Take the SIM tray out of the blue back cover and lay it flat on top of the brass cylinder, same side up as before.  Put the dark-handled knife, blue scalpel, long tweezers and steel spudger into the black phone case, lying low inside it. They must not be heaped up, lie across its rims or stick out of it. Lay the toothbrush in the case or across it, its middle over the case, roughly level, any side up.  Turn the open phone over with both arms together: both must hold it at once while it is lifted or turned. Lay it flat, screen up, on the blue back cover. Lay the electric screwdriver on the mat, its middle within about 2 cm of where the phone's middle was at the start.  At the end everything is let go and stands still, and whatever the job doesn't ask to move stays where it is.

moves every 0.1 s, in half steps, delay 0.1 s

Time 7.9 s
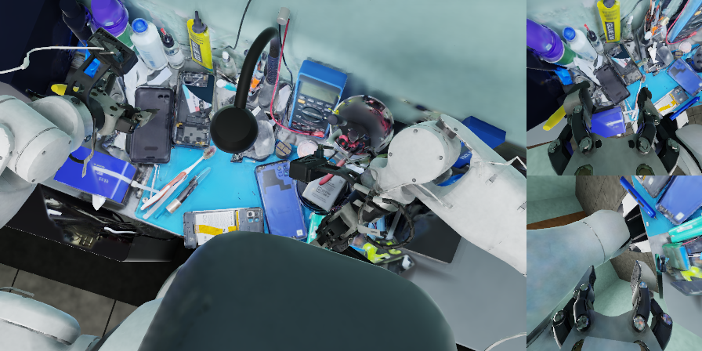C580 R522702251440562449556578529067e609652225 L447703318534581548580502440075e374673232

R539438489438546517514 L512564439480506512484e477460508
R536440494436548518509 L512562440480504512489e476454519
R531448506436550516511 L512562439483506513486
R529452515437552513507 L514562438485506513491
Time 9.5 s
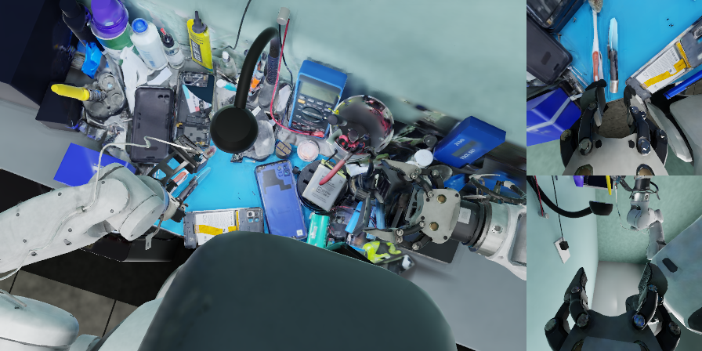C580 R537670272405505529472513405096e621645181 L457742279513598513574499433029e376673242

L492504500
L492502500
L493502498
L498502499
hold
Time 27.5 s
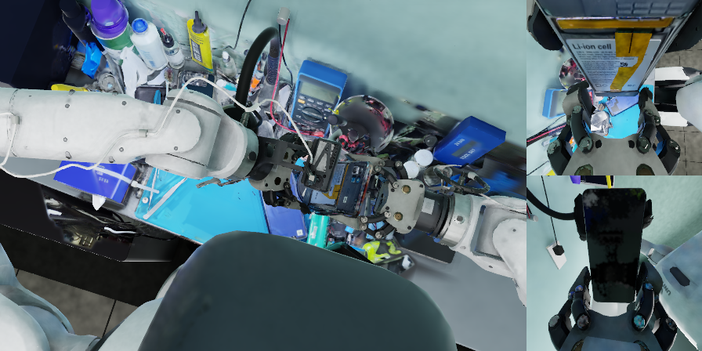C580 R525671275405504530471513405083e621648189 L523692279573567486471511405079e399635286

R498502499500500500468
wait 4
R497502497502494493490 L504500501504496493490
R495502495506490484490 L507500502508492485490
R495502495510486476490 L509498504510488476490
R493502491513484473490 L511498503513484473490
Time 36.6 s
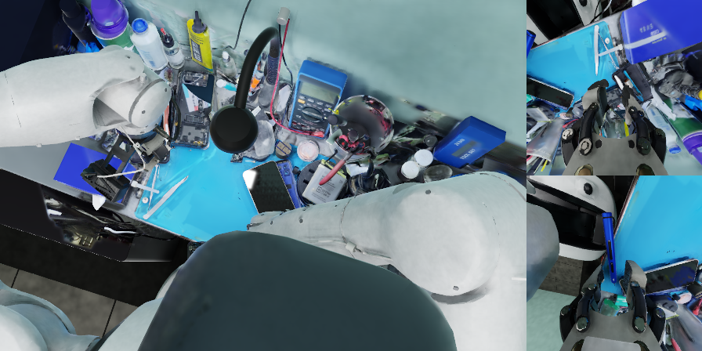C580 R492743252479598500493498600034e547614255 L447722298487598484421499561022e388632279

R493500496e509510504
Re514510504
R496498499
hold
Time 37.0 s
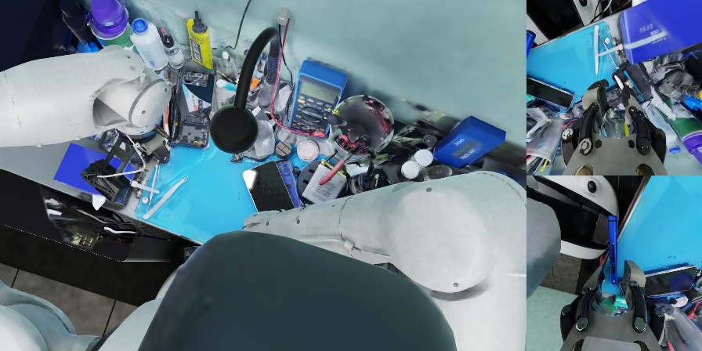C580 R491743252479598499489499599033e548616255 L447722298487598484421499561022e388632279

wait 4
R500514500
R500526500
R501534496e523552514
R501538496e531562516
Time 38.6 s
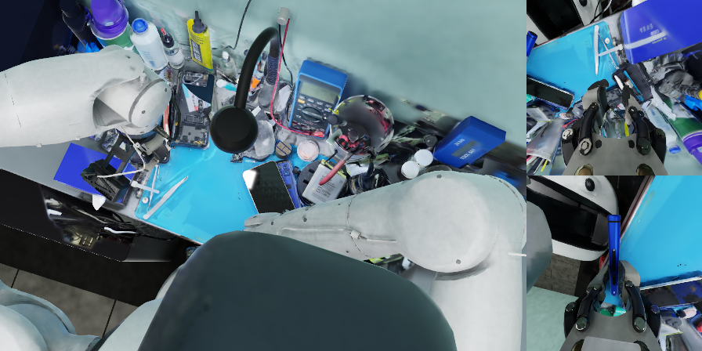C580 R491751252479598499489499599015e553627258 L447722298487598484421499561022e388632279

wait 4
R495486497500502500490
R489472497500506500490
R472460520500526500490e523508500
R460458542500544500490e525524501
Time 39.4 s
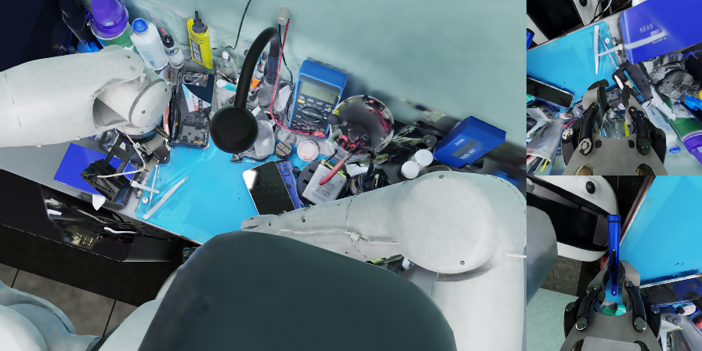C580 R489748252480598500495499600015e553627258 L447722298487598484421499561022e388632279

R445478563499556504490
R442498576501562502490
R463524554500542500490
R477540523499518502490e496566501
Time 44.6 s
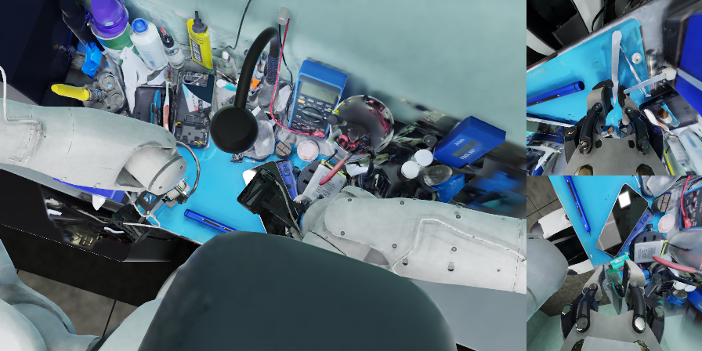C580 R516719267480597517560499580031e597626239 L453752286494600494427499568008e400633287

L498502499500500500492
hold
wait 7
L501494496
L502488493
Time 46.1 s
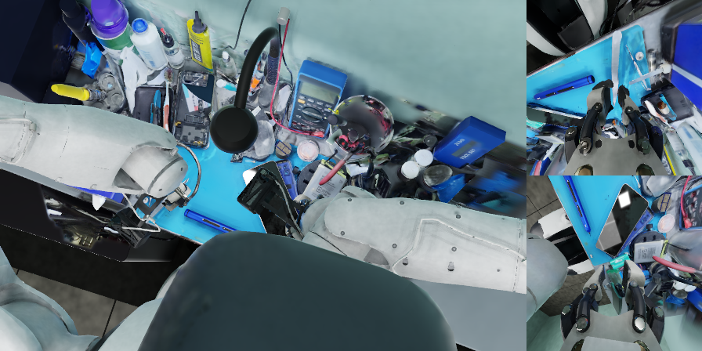C580 R516719267480597517560499580031e597626239 L454744284494600493426500567008e400627287

L467462584497458503492
L458482611496442501492
L451494628497436503492
L450498624495436504492
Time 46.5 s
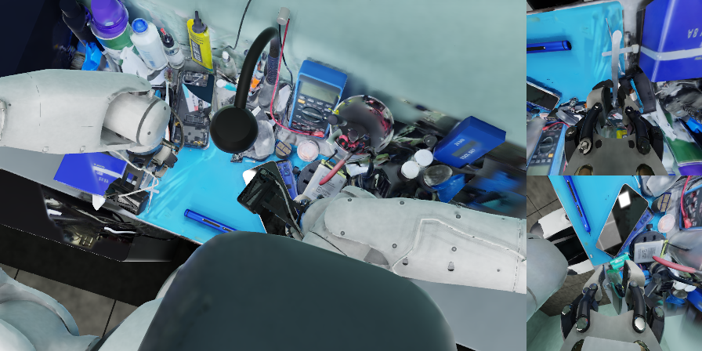C580 R516719267480597517560499580031e597626239 L448737301495599488409500540008e396623284

L453514613497440503492
L456526602497446503492
L472548556497470503492
L490564517499492502492
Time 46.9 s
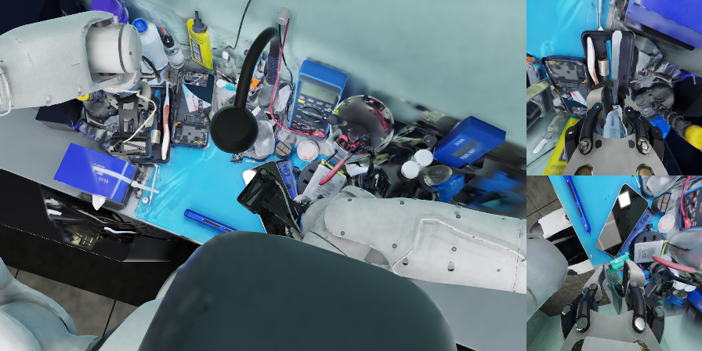C580 R516719267480597517560499580031e597626239 L439740322499599484400499502008e398628286

L498550494
L497528497
L498512499500500500514
L497506497500500500508
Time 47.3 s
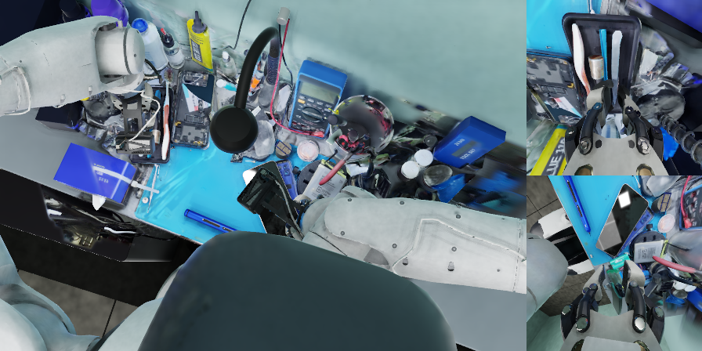C580 R516719267480597517560499580031e597626239 L438748323499599483400499500009e402633288

L498502499500500500505
hold
hold
hold
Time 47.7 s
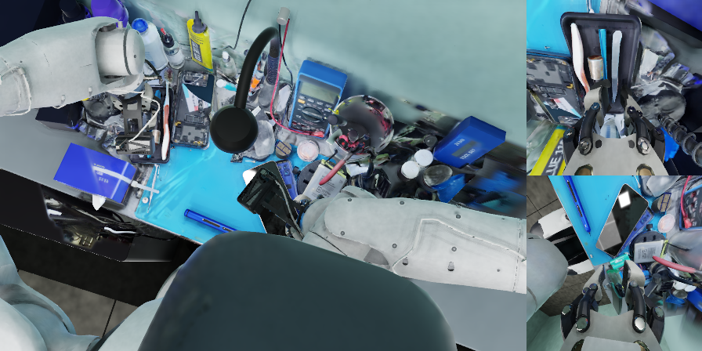C580 R516719267480597517560499580031e597626239 L438748323499599483400499500016e401632288

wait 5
L501490498
L502478499
L506450486502504499505
L512430468504508499505
L530450427506512498520
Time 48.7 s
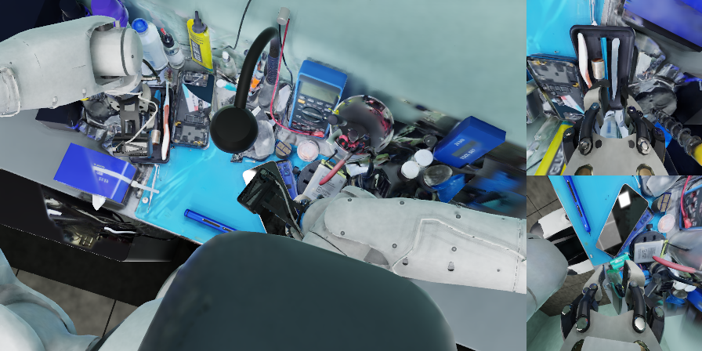C580 R516719267480597517560499580031e597626239 L438742321498599484400498502019e398630286

L542480397508514498517
L544498376506514498526
L543500378506514498518
L533512412503512497515
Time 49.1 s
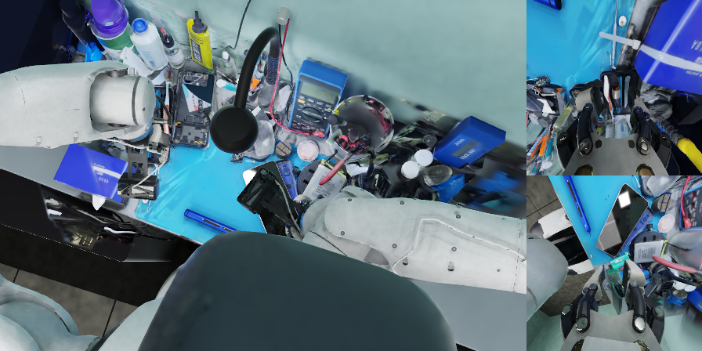C580 R516719267480597517560499580031e597626239 L446738301497600490401498511047e391627281

L520522445501508498507
L506516476
L503504489e510492506
Le510488506
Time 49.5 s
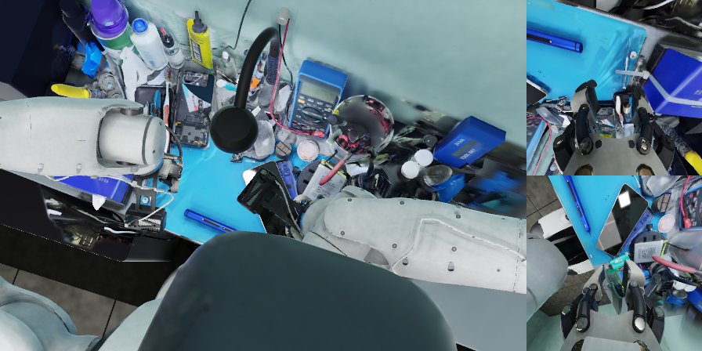C580 R516719267480597517560499580031e597626239 L449741290498600491401499515058e390629280

L499498504
hold
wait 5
L500518500
L500534500
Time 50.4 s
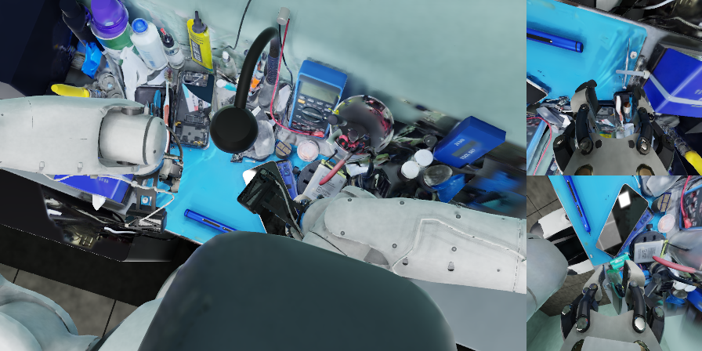C580 R516719267480597517560499580031e597626239 L449741291498600492401499515058e391628281

L499546496
L499552496
L497540497e526508518
L497524497e523498514
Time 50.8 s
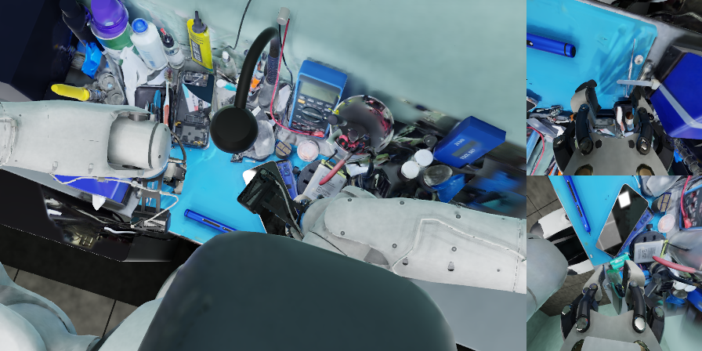C580 R516719267480597517560499580031e597626239 L450750291498600492401500515058e394632284

L497510503501500502460
L499504502500500500460
L500502500500500500460
L498500499500500500474
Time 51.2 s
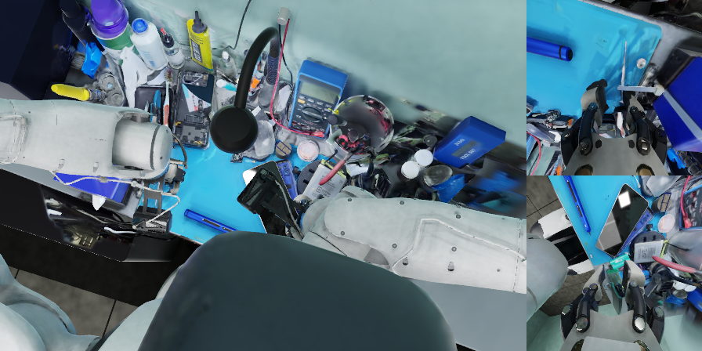C580 R516719267480597517560499580031e597626239 L450752291498600492401499515019e397632285

L498500499500500500488
hold
hold
hold
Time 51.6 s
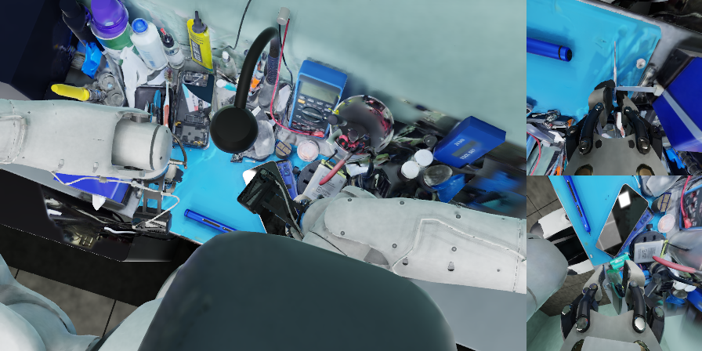C580 R516719267480597517560499580031e597626239 L449752291498600492401499515003e397632285

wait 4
L508500498
L513498496
L527492492
L535486490
L529466494e522470511
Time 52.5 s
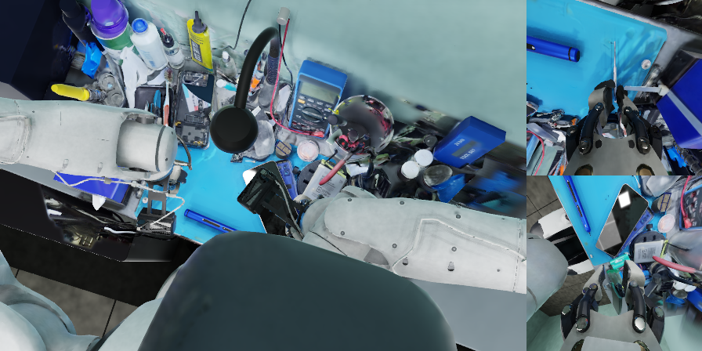C580 R516719267480597517560499580031e597626239 L452751290498600492401499515003e398631286

L518448497e514452504
L498438521500502500498
L484436533
L462458571498496501498
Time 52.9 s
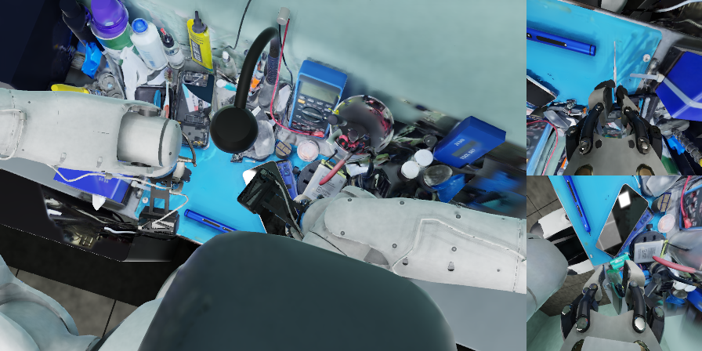C580 R516719267480597517560499580031e597626239 L454741290498599490401500516003e399624286

L445480594496494501498
L433494610497492503498e508478500
L434496606496494501498e516488506
L438512596499494502498
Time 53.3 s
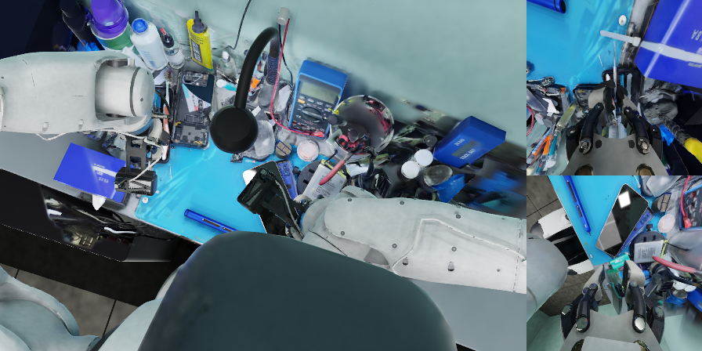C580 R516719267480597517560499580031e597626239 L444737307499599485401501513003e399619285

L445528586499494502498
L469546544
L487556514
L501542498
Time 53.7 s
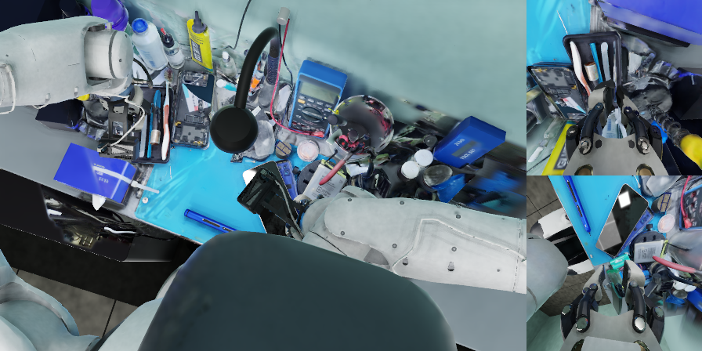C580 R516719267480597517560499580031e597626239 L435744321498599484401500510003e402622287

L502522499
L503508503500500500514
L503502503500500500508
L504500501
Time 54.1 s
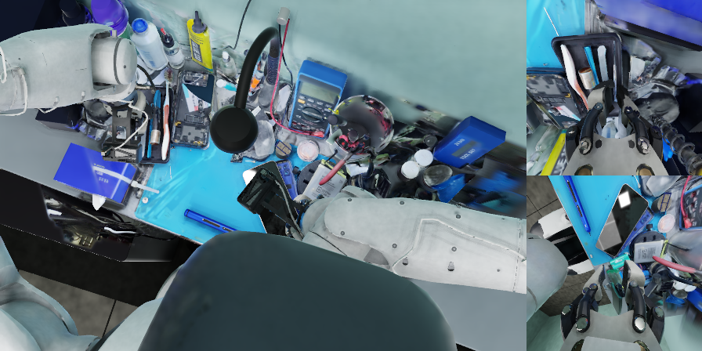C580 R516719267480597517560499580031e597626239 L435748320498599484401500510008e404626289

L504500501
hold
hold
hold
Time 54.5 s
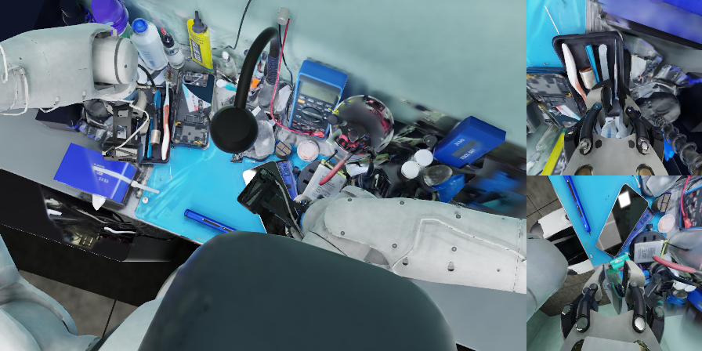C580 R516719267480597517560499580031e597626239 L435748320498599484401500510011e404625289

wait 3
L500488500
L500476500
L507430496500500500518
L514390490500500500518
L523400494504500499533
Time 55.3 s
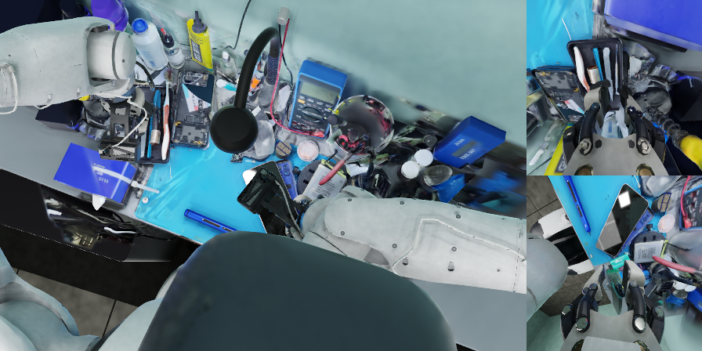C580 R516719267480597517560499580031e597626239 L436739319497598482401499510021e402621287

L523426492504500499524
L512464492500502500513
L504488501
hold
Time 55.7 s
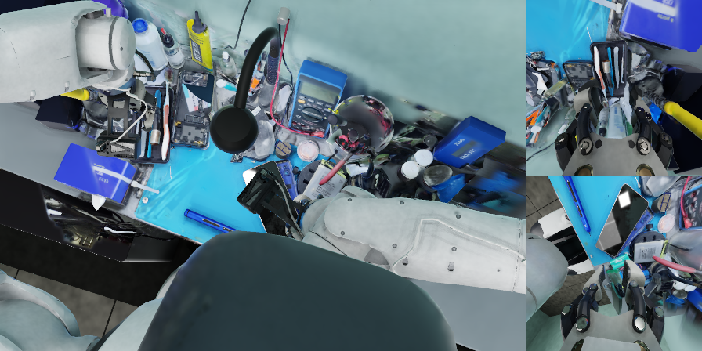C580 R516719267480597517560499580031e597626239 L440726317498599483401499510049e399613283

hold
hold
hold
hold
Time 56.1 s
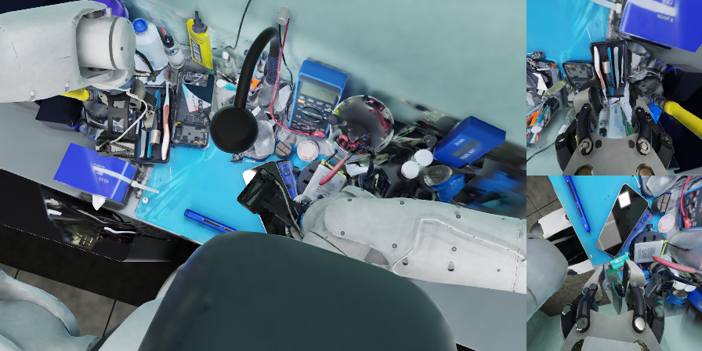C580 R516719267480597517560499580031e597626239 L439726317498599483401499511049e400613283

hold
hold
hold
hold
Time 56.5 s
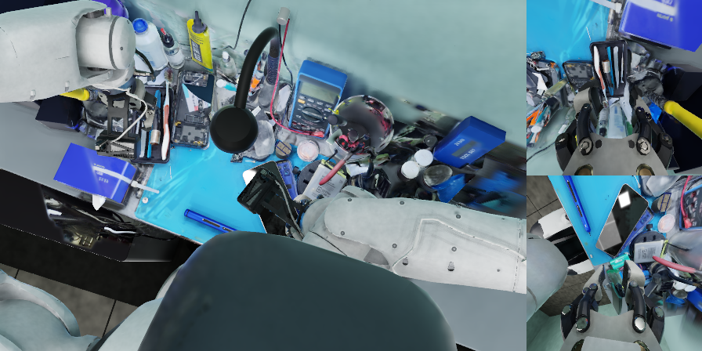C580 R516719267480597517560499580031e597626239 L439726318498599484401499511049e400613283

hold
hold
hold
hold
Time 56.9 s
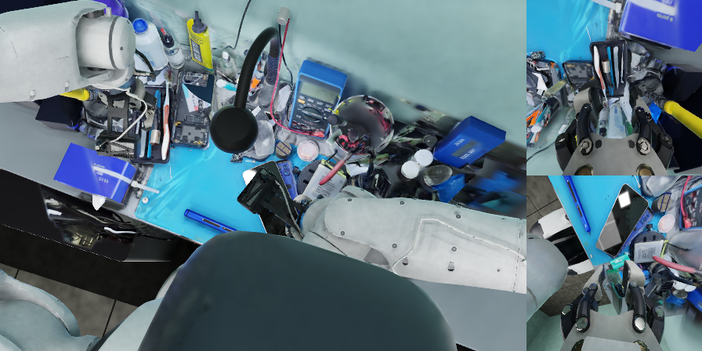C580 R516719267480597517560499580031e597626239 L439726318497599484401499511049e400613283

done
